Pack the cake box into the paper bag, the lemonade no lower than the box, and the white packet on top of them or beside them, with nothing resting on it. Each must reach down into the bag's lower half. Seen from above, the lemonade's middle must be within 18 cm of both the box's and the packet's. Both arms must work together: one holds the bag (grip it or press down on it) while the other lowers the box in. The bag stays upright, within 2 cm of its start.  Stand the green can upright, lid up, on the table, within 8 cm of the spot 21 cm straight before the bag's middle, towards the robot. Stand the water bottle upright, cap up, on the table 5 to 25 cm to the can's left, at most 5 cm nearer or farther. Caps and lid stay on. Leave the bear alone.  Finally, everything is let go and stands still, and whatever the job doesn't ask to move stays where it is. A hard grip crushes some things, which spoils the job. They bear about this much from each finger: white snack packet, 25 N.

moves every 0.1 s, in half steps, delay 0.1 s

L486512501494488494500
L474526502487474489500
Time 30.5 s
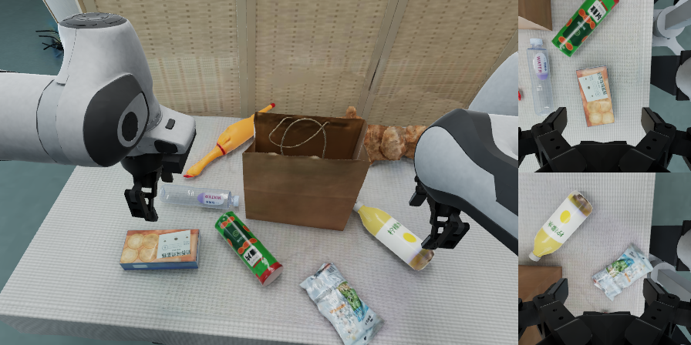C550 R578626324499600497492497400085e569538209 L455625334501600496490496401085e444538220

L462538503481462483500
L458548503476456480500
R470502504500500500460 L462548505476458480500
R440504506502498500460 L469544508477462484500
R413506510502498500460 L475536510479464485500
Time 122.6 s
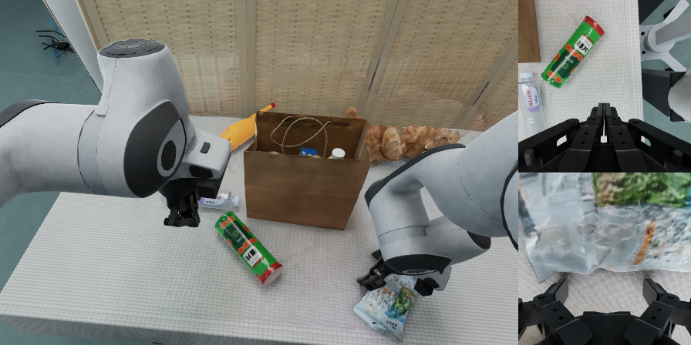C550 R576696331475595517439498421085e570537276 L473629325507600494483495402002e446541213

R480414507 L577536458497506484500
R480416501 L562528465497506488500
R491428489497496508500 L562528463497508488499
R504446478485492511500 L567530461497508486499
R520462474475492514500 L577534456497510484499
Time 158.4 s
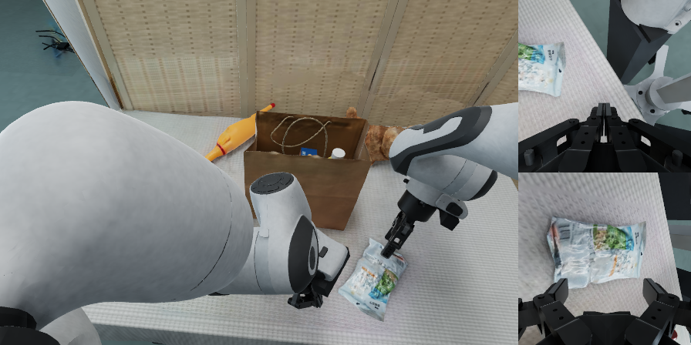C550 R584678337467586461453450427085e579539279 L536671302534591475443498418002e458532261

R548490523469496512500 L583536488
R542494523476496508500 L568534493
R546502525474496506500 L572538493
R546506525473496508500e514560579 L576540493502494502499
R548504523469494508500 L581542490502492502499
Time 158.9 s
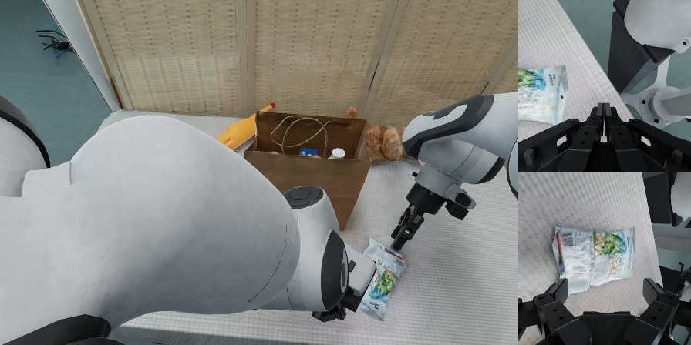C550 R589676339460577450458436435085e583545289 L548673296535590474441499419002e465533263

R544506525474494506500 L570540495502492500499
R536514525476496506500 L562546504502492500499
R526518524478496504500 L551550514502492502499
R522516520480496503500 L543550519502492502499
R520514521484496503500 L540548521502492502499
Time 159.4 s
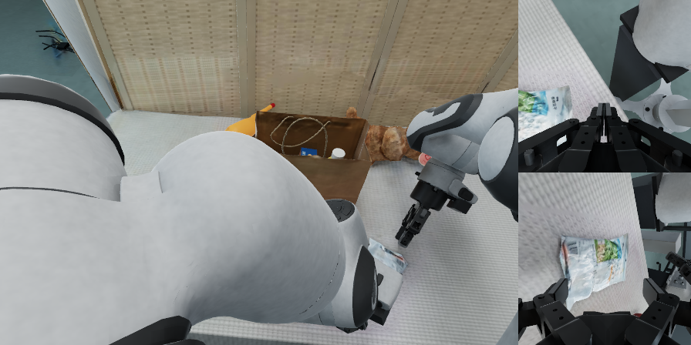C550 R593678340456566440464425444085e586553299 L560676293534590474441499419002e474536266

R519510519486498503500 L535546519502492500499
R517506519488498503500 L531542518502490500499
R517504517488498503500 L527538516502492500499
R515502517490498501500 L525536516502492500499
R513502517490498501500 L523536516502492500499
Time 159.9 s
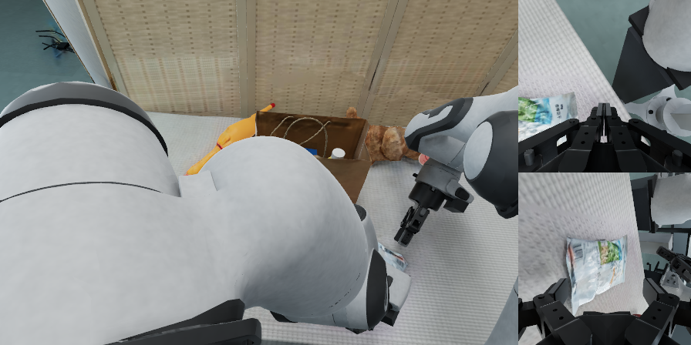C550 R594680341454561435467421449085e587559304 L564679293534590474441499419002e479538269

R513502517490500501500 L523536516502492500499
R511502515492500501500 L517534517502492500499
R513500515494500498500 L513530515502492500499
R511498513494498498500 L509528515502492500499
R511496511 L507526516502492500499
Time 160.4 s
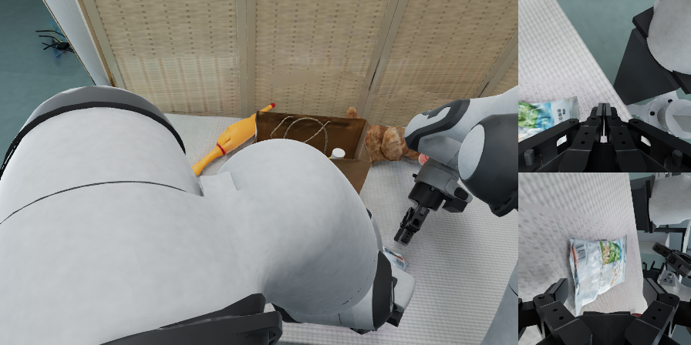C550 R595681342453558434468419451085e588562306 L567681294534590474441499419002e482540270

R509496511 L507524516502492500499
R511496511 L505524516502492500499
R511498509 L505522514502494500499
R508500505 L503518510
R508502501 L502510506
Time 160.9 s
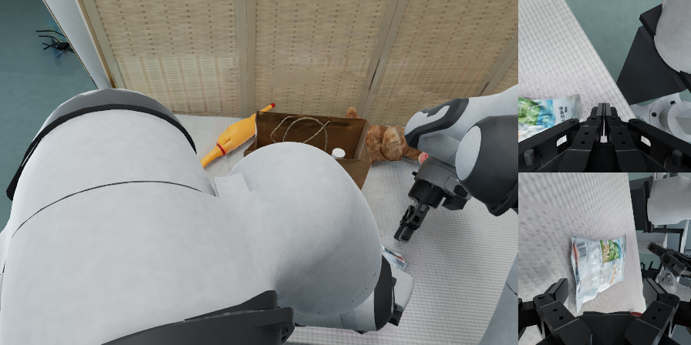C550 R595681344453557433469418452085e588563307 L567684295535591476445499417002e483541271

R506500498 L502502504
R506500496 L500496504
R504498496 L498494502
R504496496 L496494502
R502496498 L496494500
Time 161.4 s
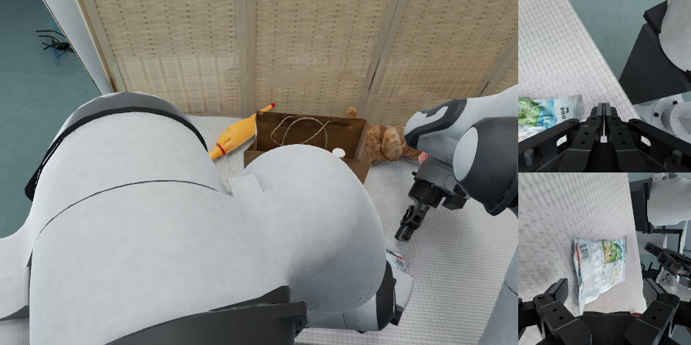C550 R596681344454557432469418453085e588564308 L568685296535591476444500417002e485542272

L496494498
L496494498
L496494496
L496494496
L496494498
L496496498
L496496498
L496498496
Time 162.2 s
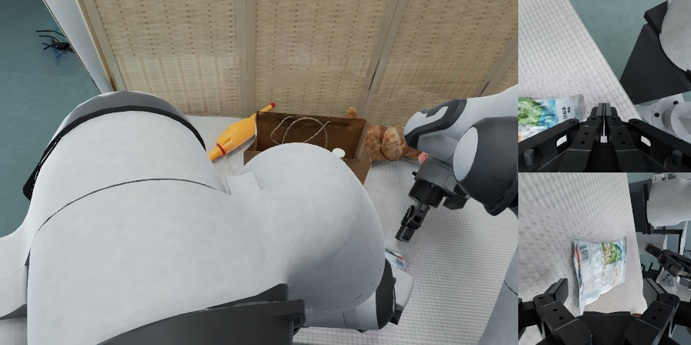C550 R596681344454557432468418453085e588564308 L568684296535590477444500417002e485542272

L494498496
L494500496
L496500496
R498502496
R498502496
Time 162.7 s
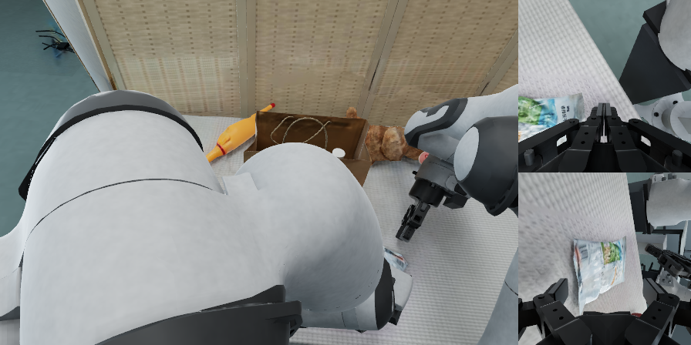C550 R596680344454557432468418452085e588564307 L568684296535591477444500417002e484541271

R498502496
R498502496
hold
hold
hold
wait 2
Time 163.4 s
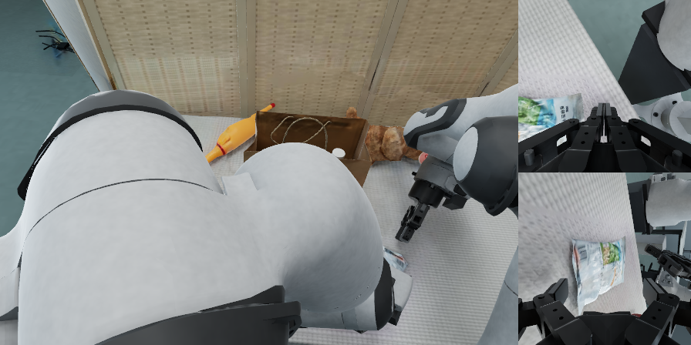C550 R596681343454557432468418453085e588564307 L567684295535591476444500417002e484541272

hold
R483504513502506500500 L489504511491500489499
R466506525502510500500 L478508522484500479499
R452514530502510500500 L466512535480500469499
R442520534502508500500 L459516543478500468499
R451526522502506502500 L457518543477500466499
R463530511502506502500 L463522537480500469499
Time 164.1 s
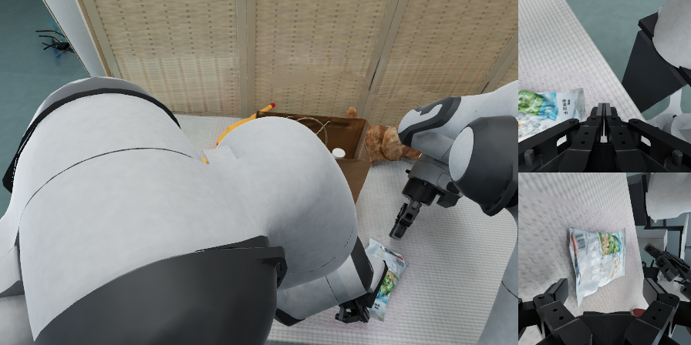C550 R591681345454557432466418454085e587564308 L563684299549580466444499417002e481541276

R476530504502506504500 L474524528484500477499
R482528501502508504500 L489534519491500489499
R484526503502508504500 L501540510
R484522505502508504500 L509544507
R484520507502506504500 L513540507
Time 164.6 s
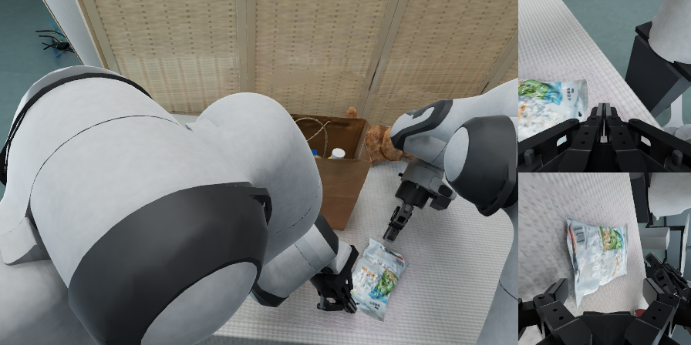C550 R588684344454557432466418454085e585564308 L558685303559570460444499417002e479543283

R485518509504506504500 L515540513
R483520509504506504500 L517540515
R483518509504506504500 L515538515
R485516509502506504500 L513538515
R485514509502506504500 L511536513
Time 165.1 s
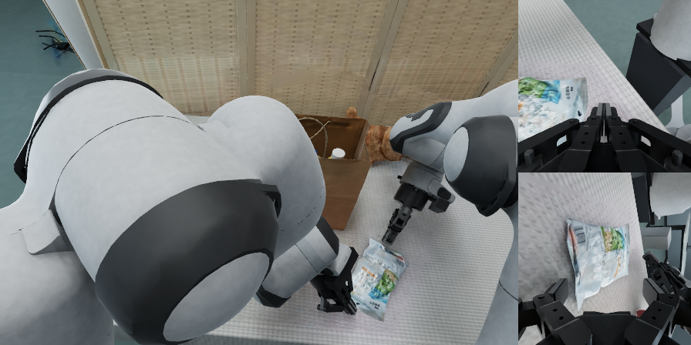C550 R588685343454557432465418454085e585564308 L558688303559570460444499417002e481544285

R485512511502506504500 L511534513
R485512511504506504500 L509532513
R487512513504506504500 L509530513
R491510511502504504500 L509528513
R493508509 L507528514
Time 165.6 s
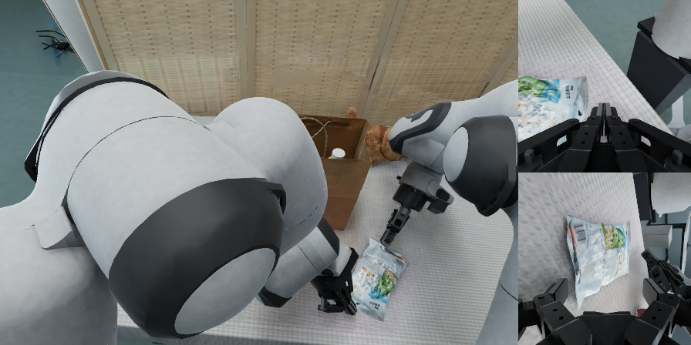C550 R587686343453558433465418454085e585564308 L559689303559570459444499417002e482546286

R493508509 L507528514
R494508506 L505526512
R498508506 L505522510
R500506504 L502514506
R502504504 L502504502
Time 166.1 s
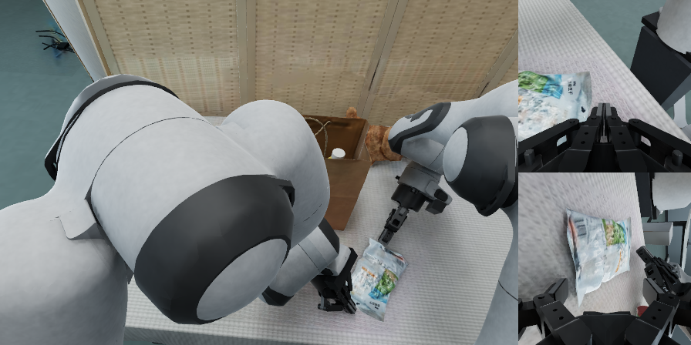C550 R585686344452557434465418454085e585564308 L560693305559570460444499417002e484548288

R502502504
R502500504 L500492498
R502498506 L498492498
R502498504 L498492498
L496492498
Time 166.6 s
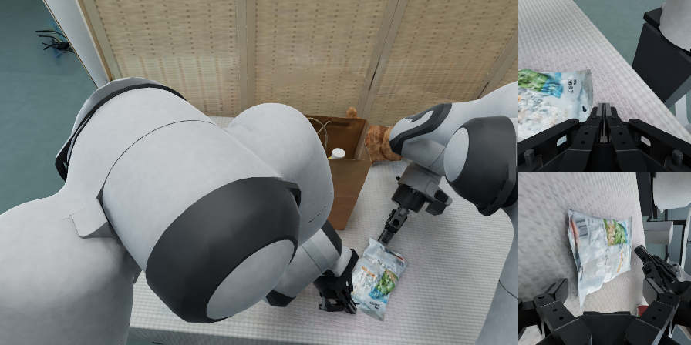C550 R586687344451557434465418454085e586565308 L560694305558571460444499417002e485548288

L496492498
L496492498
L496492498
L496494496
L496496496
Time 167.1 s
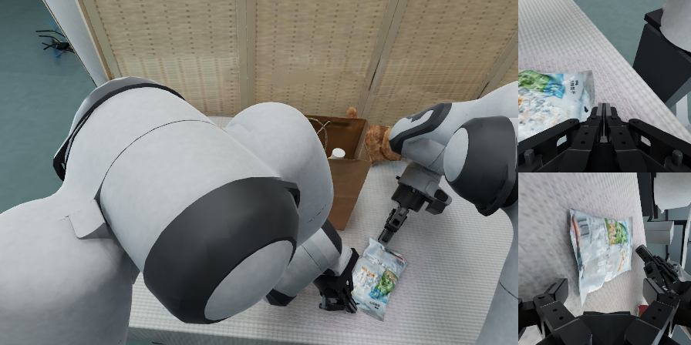C550 R586687344451558434465418454085e586565309 L561693306559571460444500417002e485548288

L494498494
L496500494
L496500496
hold
hold
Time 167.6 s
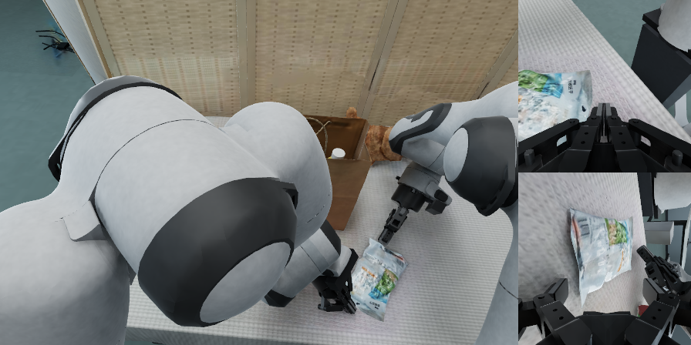C550 R586687344451558434466418454085e586565309 L560693305558571460444499417002e484548288

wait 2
R500498500 L502500500
R500500498 L502502500
R498500498 L502504500
L502504500
R498500496 L502506500
R498500496 L502506500
R496500494 L502506500
R495500492 L502508500
R493500490 L502508500
R491500487 L502508500
R489500485 L502508500
R487500481 L502508500
R484498479 L502508500
R482494477 L502508500
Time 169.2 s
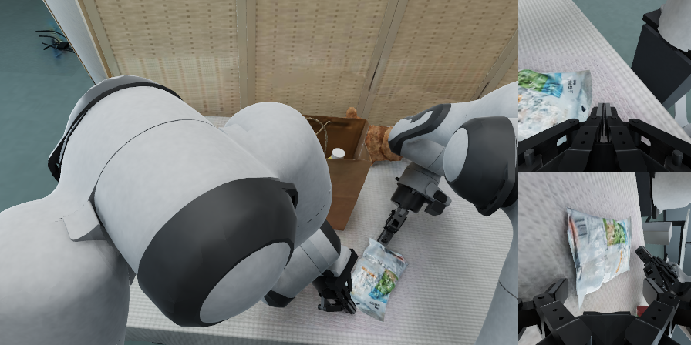C550 R585687343451556434466417455085e586565308 L560693305559571460444499417002e484548288

R482490473 L502506502
R480486467 L504504502
R477480460 L504502504
R477476458 L506500506
R477474458506502498500 L506500504
